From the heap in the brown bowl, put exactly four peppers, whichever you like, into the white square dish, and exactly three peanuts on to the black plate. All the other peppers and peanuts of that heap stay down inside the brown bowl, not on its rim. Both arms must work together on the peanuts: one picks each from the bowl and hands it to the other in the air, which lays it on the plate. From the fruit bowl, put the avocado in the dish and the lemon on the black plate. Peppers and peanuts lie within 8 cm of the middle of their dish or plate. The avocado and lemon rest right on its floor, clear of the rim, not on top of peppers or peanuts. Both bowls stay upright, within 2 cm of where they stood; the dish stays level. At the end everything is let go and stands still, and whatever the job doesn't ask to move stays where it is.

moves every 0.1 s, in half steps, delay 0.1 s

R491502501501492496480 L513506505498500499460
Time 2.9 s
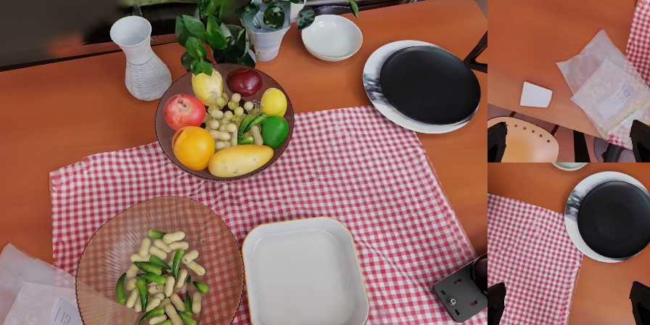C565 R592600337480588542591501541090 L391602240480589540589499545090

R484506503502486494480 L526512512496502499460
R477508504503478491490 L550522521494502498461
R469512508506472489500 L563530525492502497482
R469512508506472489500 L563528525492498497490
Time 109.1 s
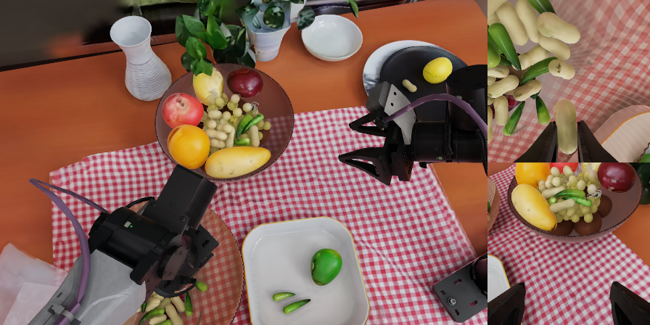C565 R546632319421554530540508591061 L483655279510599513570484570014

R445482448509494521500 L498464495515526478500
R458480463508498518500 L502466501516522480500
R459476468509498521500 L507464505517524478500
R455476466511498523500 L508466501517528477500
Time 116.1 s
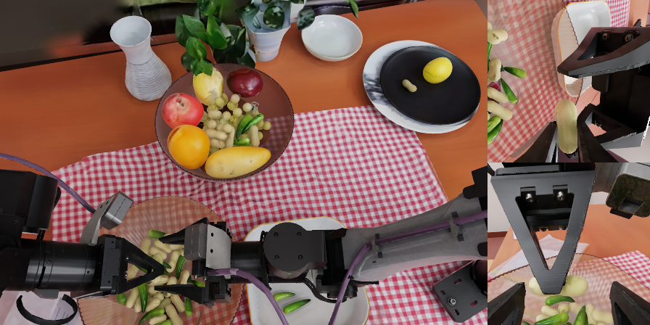C565 R474634273400509501502502600061 L473633270576565504565424501014

R485512490498496493500
R489512490498496493500
R495512490499496491500
R499514491499496491500
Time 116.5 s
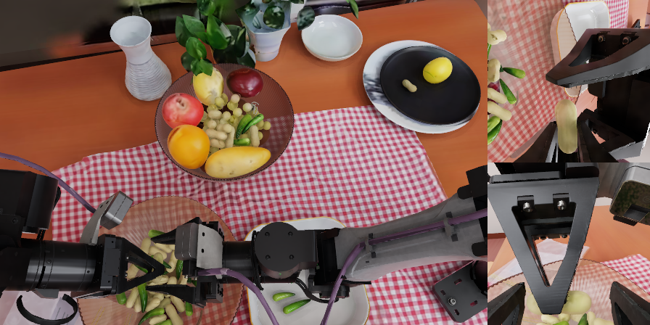C565 R471633273400509501502502600061 L473633270576565504565424501014

R501514492499496491500
R502510490498496493500
R501508492498498495500
R501508492
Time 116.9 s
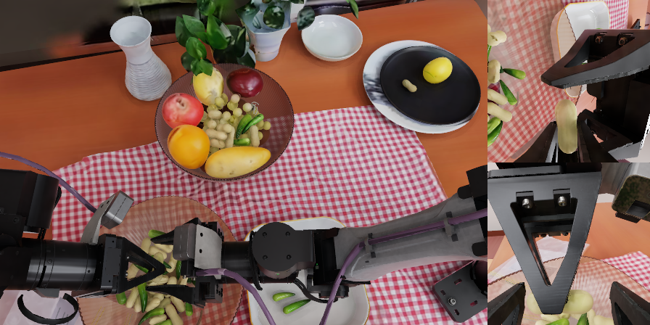C565 R471634273401511501502502600061 L473633271576565504565424500014

R501506492
R502506490
R502506490
R502506490
R502506490
R502506490
R501506492
R502504494
hold
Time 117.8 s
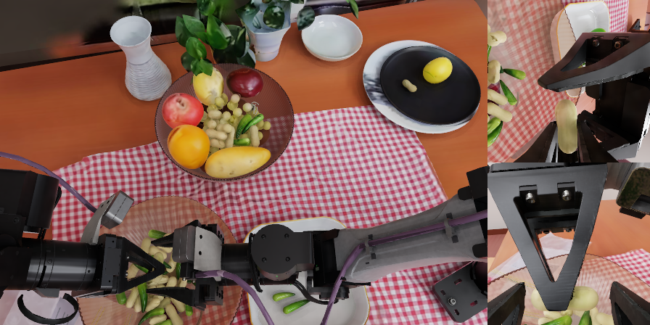C565 R471635272401512501501503600061 L473633271576565504565424500014

hold
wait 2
R501498498500498500495
R501498498500498500495
R501496498500498500492
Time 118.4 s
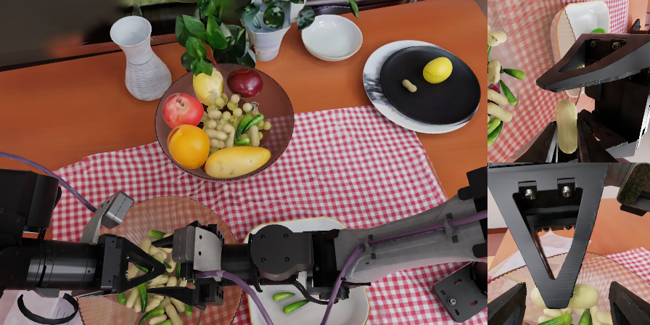C565 R471635272401513501501503600058 L473633271576565504565424500014

R501496498500498500492
R501496498500498500492
R501496498500498500492
R501494498501498503492
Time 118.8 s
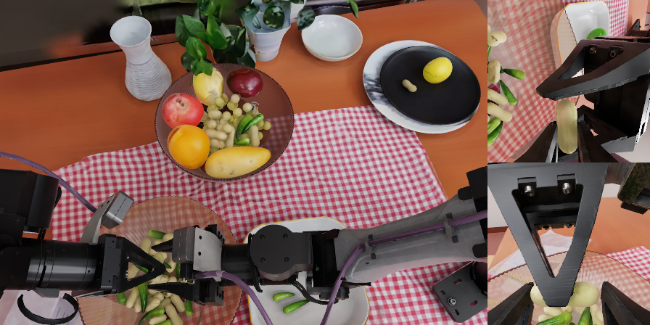C565 R471635272401513501501503600048 L473633271576565504565424500014

R500492500501498503492
R500494500501500503492
R500492500501500503492
R500492500501500503495
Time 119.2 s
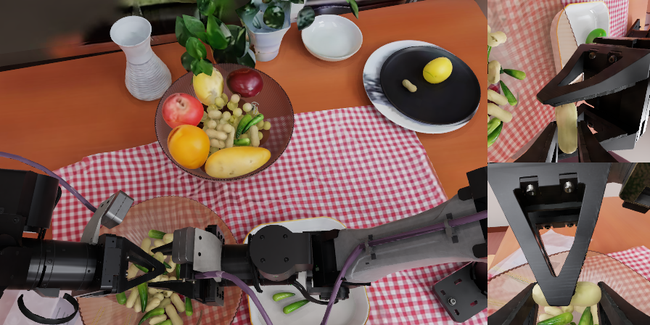C565 R471636271401513500501503600041 L473633271576565504565424500014

R500492500501500503506
R500494500
R500492500
R500492500
R500494500
R500492500
R500494500
R500494500
R500494500
R500492500
R500492500
R500494500
R500494500
R500494500
R500494500 L500500500500500500528
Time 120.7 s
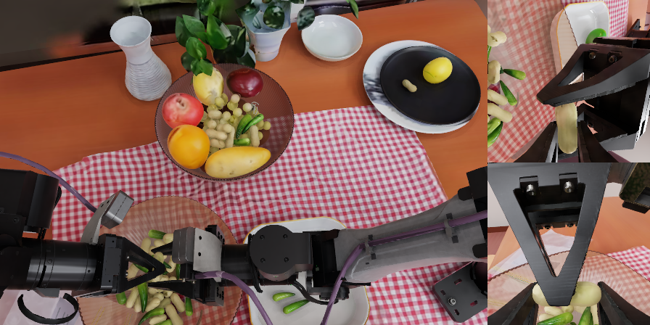C565 R471636271401513500501503600041 L473633271576565504565424500014

R500492500 L500500500500500500528
R500494500 L500500500500500500517
R500494500
R500494500
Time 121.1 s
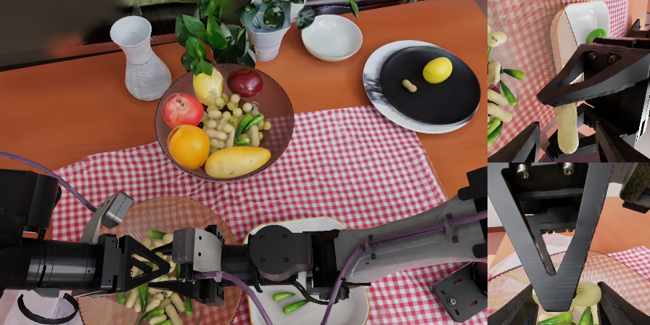C565 R471636271401513500501503600041 L473633271576565504565424500040

R502494501
R516490502
R533486502
R559474501
R578456503
R582440503
R583442507
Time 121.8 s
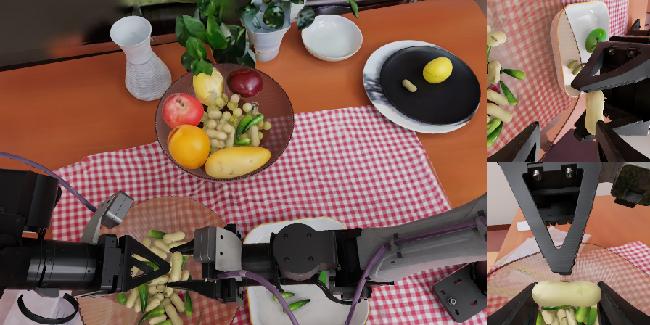C565 R479632271401513500501503600041 L473633271576565504565424500040

R584458510499502497500
R586476515499502491500
R563494513498502489500
R562504527497506484500 L502502501499498502495
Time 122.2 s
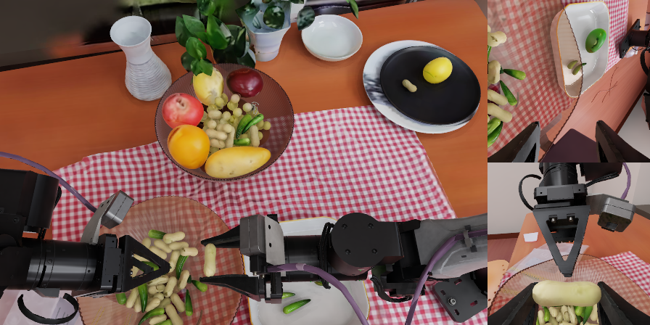C565 R492620271400508500500503600041 L473633271576565504565424500040

R565516543496510477500 L504504500496494505495
R580522555495512475500 L504506500493492506492
R563520543495510479500 L502508501495492507492
R560528546494510476500 L503512503494486511492
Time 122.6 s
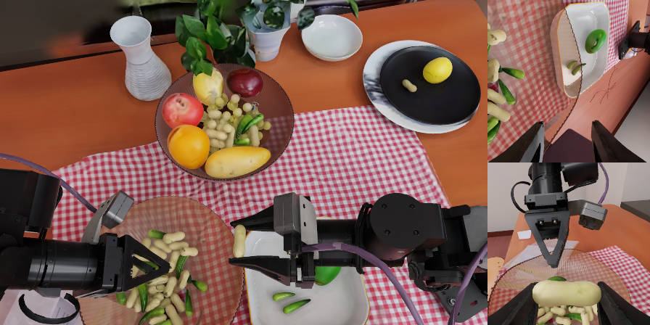C565 R501616277401512505506503600041 L474633271576565504565424503032

R560542552491510471500 L505518504490480515492
R572546565489514466500 L507520505487474519493
R559540549491512473500 L502512505492478516500
R559540543489510472500 L500508506494474517500
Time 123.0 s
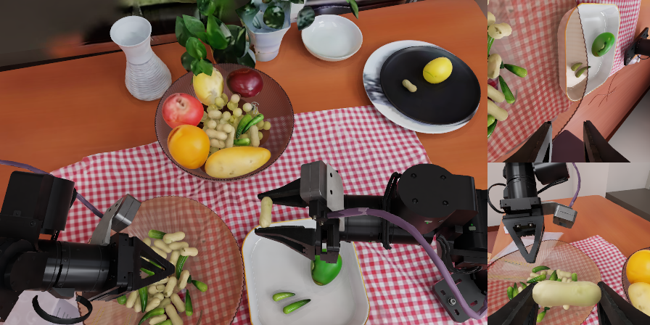C565 R509615285402518511512505599041 L476636270573568504567427511022

R562548546488510470500 L499508508493472519500
R574546559487514467500 L504508508490470522500
R560536546488510474500 L503502510496476518500
R558536539488508474500 L500502511496474518500
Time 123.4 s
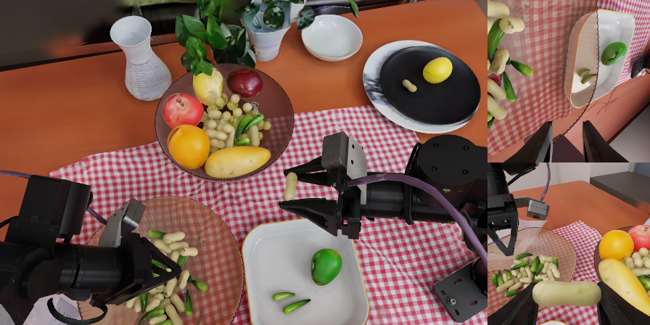C565 R519616295406528519522507597041 L478640270567574506571434524021

R559536543489508472500 L498504512495470519500
R569530555489512472500 L500506511492468521500
R553516541492508480500 L499502508494474517500
R553520535492506480500 L498504510493472519500
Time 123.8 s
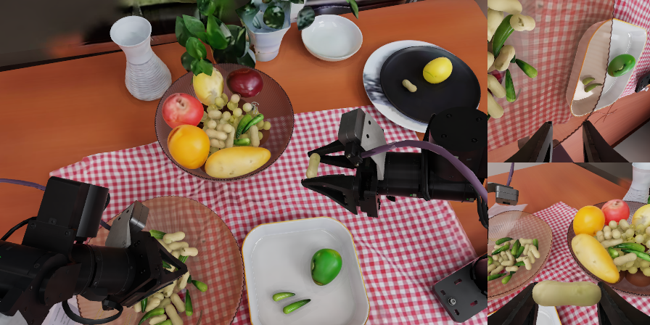C565 R528619303411538525531509595041 L479642271560579507573441535021

R558526539492506480500 L497504514493470519500
R569528551491510478500 L501508515492468523500
R554520537494506483500 L501502515496472518500
R550520531494504483500 L499506519493472519500
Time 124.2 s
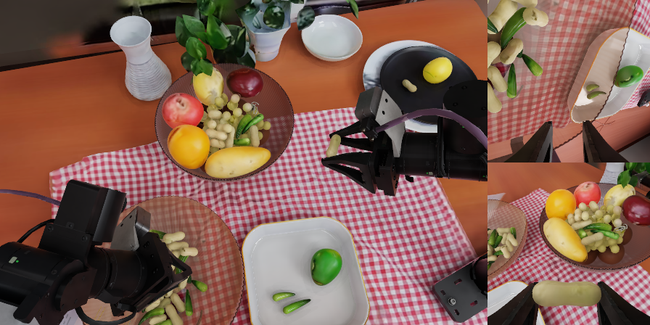C565 R537622312417546531539509592041 L481643270554584508572449546021

R554524533492504482500 L498512518490470520500
R564528545491508479500 L502516518488466521500
R551524534491504484500 L500514513490472520500
R549532529492502482500 L497514509490472520500
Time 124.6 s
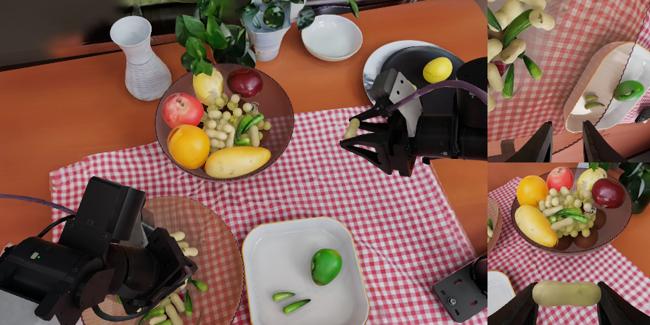C565 R545624320423553535546508588041 L483645271547588509570457557021

R550538531490502481500 L496516511488470521500
R561540544490506481500 L498518512487468523500
R548530533491504484500 L497516509490472520500
R547530528492502486500 L495520507488472521500
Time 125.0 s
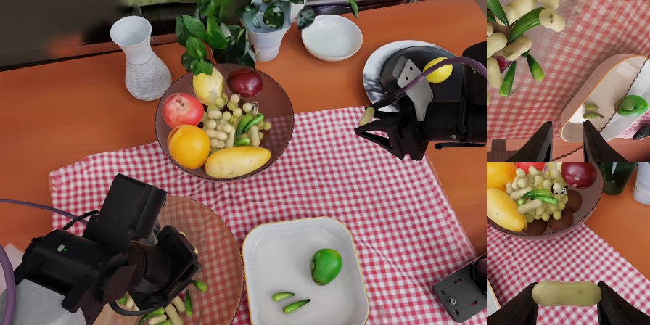C565 R554629328430561538553507585041 L484648272540591508566465567021

R548530531491504484500 L493522508487472523500
R559536543489508483500 L497528509485470524500
R546530532490504486500 L493524506488474521500
R546530530492504486500 L488538498485478522500
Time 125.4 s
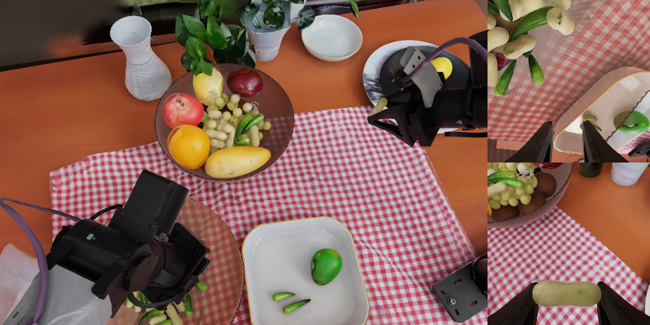C565 R562633335437567540558506581041 L486651273533594505561475575021

R550530533492504486500 L484552496483482523500
R560534546491508484500 L484568496478482524500
R548530533490506488500 L486556497483486522500
R548530531490506486500 L486532497492490516500
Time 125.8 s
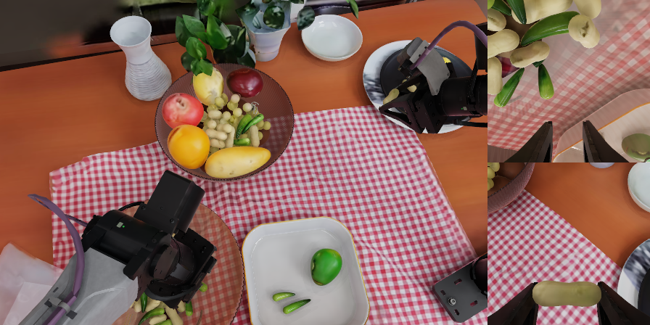C565 R570637342445572542563504577041 L486660272526596497557487581021

R553532535490508486500 L487504500498492512500
R566538548490512481500 L490494505503494510500
R553534535491508484500 L490494505503496510500
R554534533491508484500 L489496502503496510500
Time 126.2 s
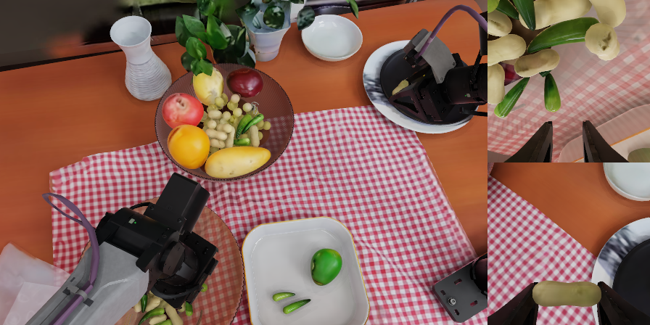C565 R576640349450576543567502574041 L486663271524597494556491583021

R558534534489510483500 L489496502503496510500
R570540547488514481500 L489496502503496510500
R556536533489510483500 L489496502501496509500
R557536532489510483500 L489496502501496509500
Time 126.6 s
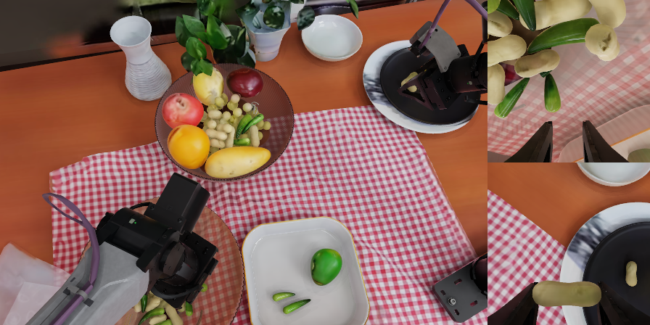C565 R585645358460581544572498570041 L486663271524597494555491583021

R560536533489512483500 L489494502501496509500
R571540545488514481500 L489496502503496510500
R558536532488512485500 L489496502503496510500
R555548525484510486500 L489496502501496509500
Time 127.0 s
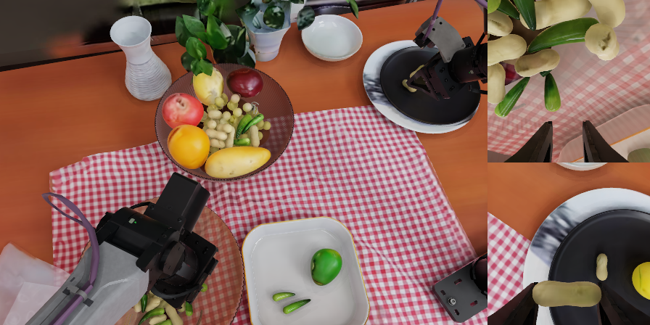C565 R593649365469584544576494565041 L486662271524597494555491583021

R554558522482510485500 L489496502501496509500
R561572527478512483500 L489496502501496509500
R548558514481510487500 L490498503503496510500
R534564495477506492500 L489498502501496509500
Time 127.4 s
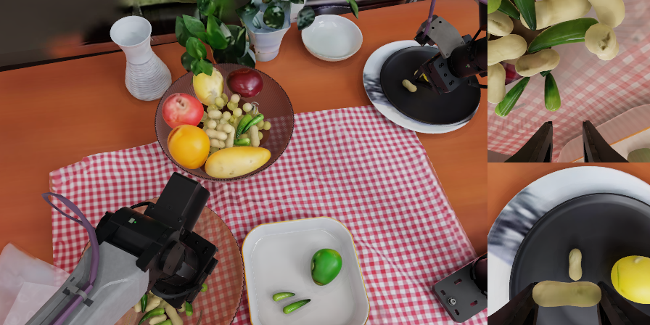C565 R599657371477589540579493561041 L486662271524597494555492583021

R521572482474502495500 L491498501502498507500
R517580478471502498500 L491498501502498507500
R514574473473502498500 L493498502502498507500
R514556473477502498500 L493498502502498507500
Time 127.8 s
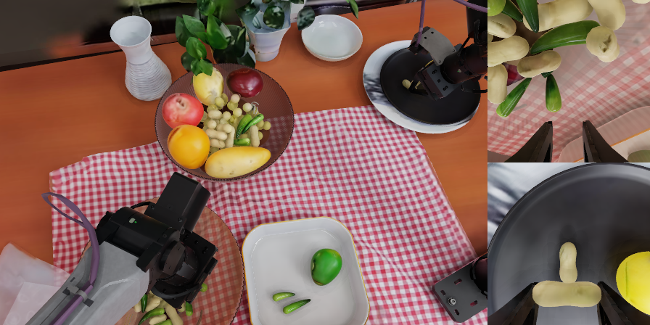C565 R601667371480592532579496561041 L486662271523597494555492583021

R512534479484500498500 L493498502502498505500
R512528479485500499500 L493498502
R511522481487500500514 L493498502
R510520480487502500512 L493498502
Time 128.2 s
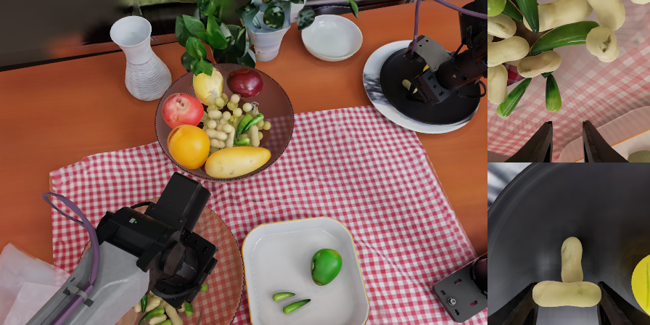C565 R602670370480594529579498561043 L486662271522597494555492583021

R510518480487502500507 L493498502
R511518481489502500500 L493498502
R511494487496502500500 L496498500
R511472493502502501500 L496498499
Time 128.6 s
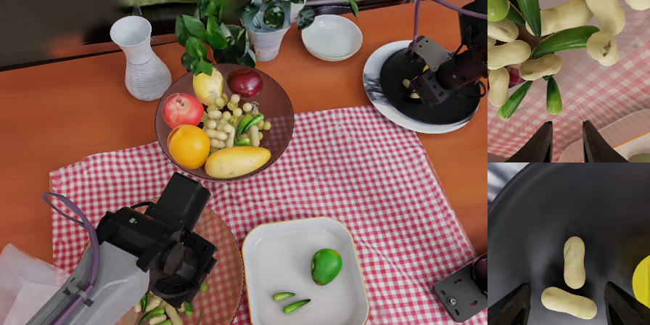C565 R602671370480594528579498561053 L485662272521598495555492583021

R511470493
R510454495506502500500
R510450497509502499500
R510450495509502499500 L501496498
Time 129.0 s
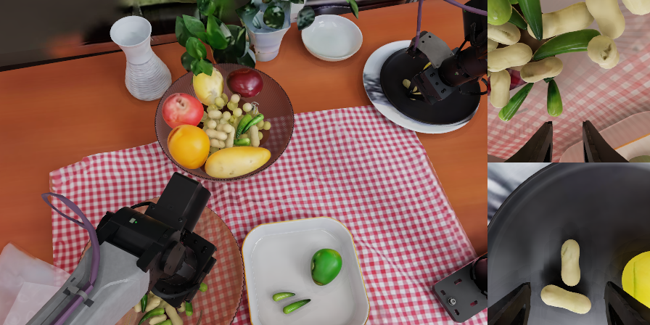C565 R602668371480593531579497561053 L485663272520598496554493584021

R511458493506502500500
R510468491504502500500
R509476488
R509478488500502500500
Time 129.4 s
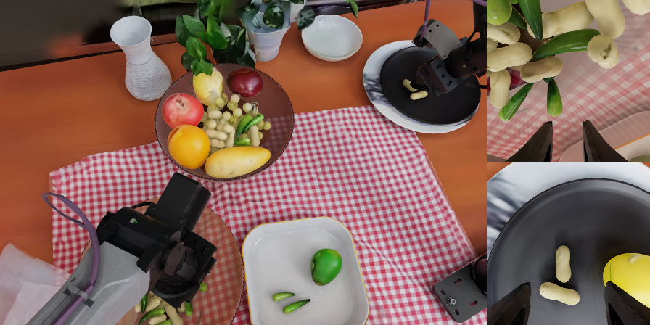C565 R602661373480590538579492560053 L485663272520598496554493584021

R510478489500502500500
R509478488502502501500
R509476488
R509482486
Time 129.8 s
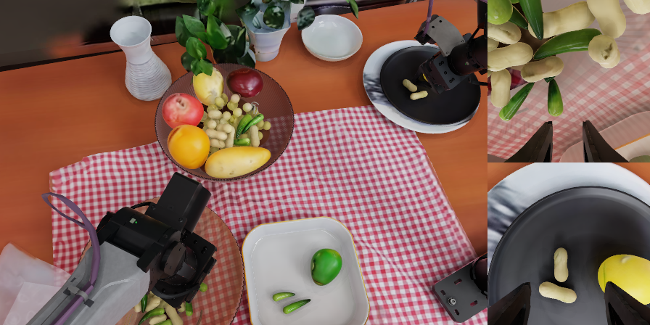C565 R602658374480589541579490560053 L485663272520598495554493584021

R509490486
R509496486
R509496486
R509496486
R509496486
R510496485
R510496485
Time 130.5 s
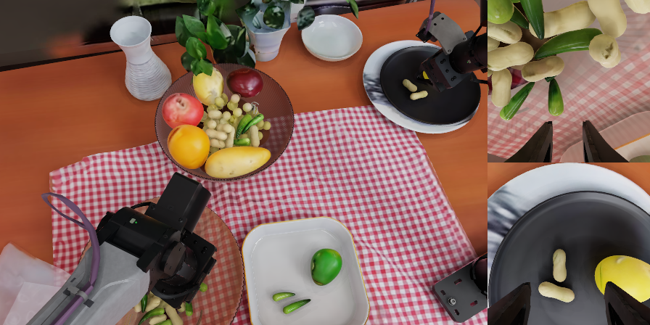C565 R602656374480589542579490560053 L485662272520598495555493584021

R509496488
R506496489
R506496489
R505496491
R505496491
R505496491
R505496491
R505496491
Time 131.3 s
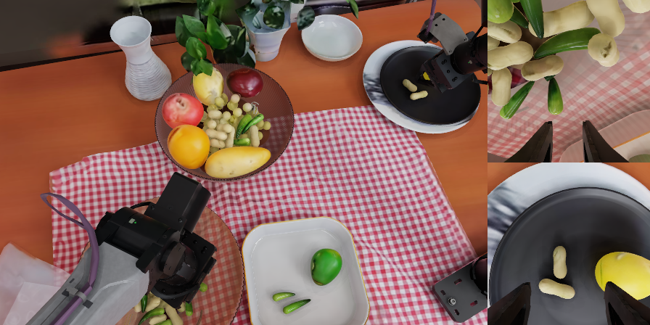C565 R602656373480589541580490560053 L485662272520598496554493584021

R505496491
R502496494
R501496498
R499500497
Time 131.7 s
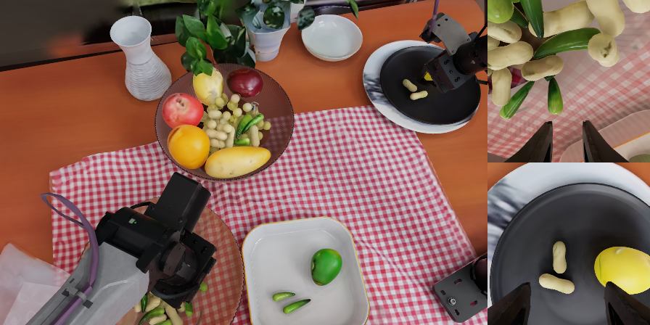C565 R603656372481589540580491559053 L485662272520598496554493584021

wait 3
L500518496495500502500
L499532491490500505500
L496544488487500506500
L495556485485500507500
L495560485485500507500
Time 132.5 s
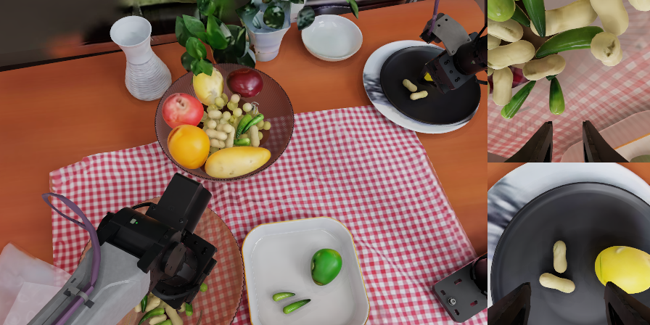C565 R603656372481590540580491559053 L485663271520598494555494583021

L494558487485500507500
L494548487487500506500
L495542490489500507500
L495536492492500505500
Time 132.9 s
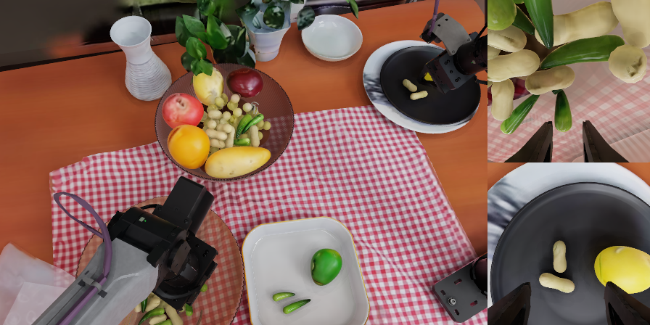C565 R603656372481590540580491559053 L484667270518598491555498584021

L496534492492500505500
L496532492492500504500
L496532492492500504500
L496532492492500504495
L496532492492500504495
L496526494494500504492
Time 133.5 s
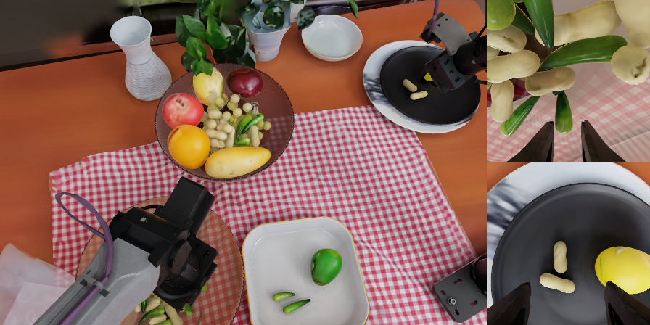C565 R603656372480589540580491559053 L484668270517598490555499584018

L497516497495500502493
L500506500497500501494
L500504500500500500495
L500502500500500500495
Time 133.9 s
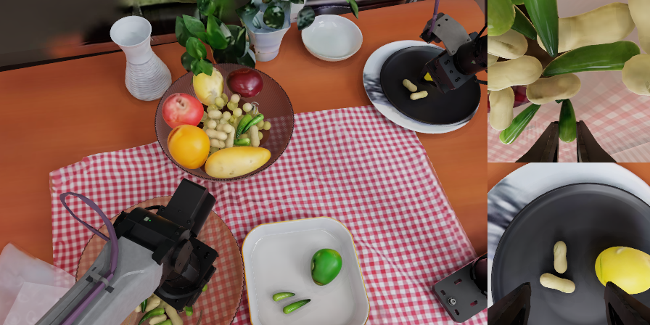C565 R603656372480589540580491559053 L484669269517598488555500584012

L500502500500500500495
L502482505505500498506
L505462510510500495500
L507424515521500491500
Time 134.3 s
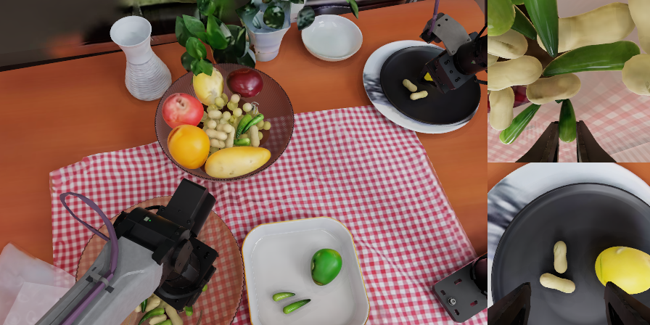C565 R603656372480589540580491559053 L484669269517598488555500584012

L511384523531500486500
L513350524539500480500
L511340521542500479500
L506396513526500486500
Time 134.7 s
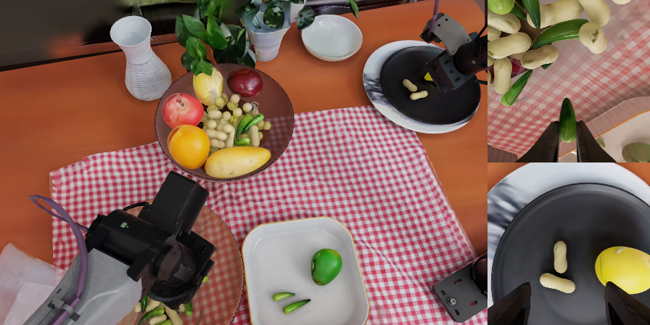C565 R603656372480589540580491559053 L485658272522598499555489583012

L502452505513500494500
L501498503500500500500
L501504503
L501504503
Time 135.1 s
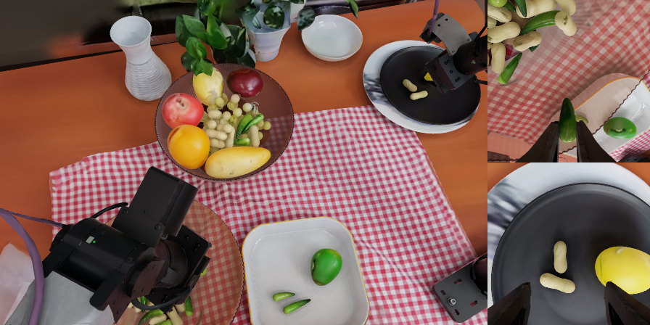C565 R603656372480589540580491559053 L486646273527596509554477581012

L502502505
L502500505
L502500505
L502500505
L502500507
L502500507
L502500507
L502500507
L502500507
L504500508
L502498507
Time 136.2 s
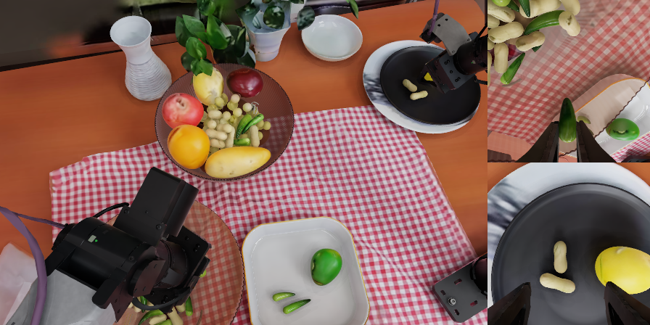C565 R603656372480589540580491559053 L486646272526596508554479581012

L502496505
L502494505
L502494505
L504494506506504500500
L509492505508510501500
L515488506514524503500
L519486507519538507500
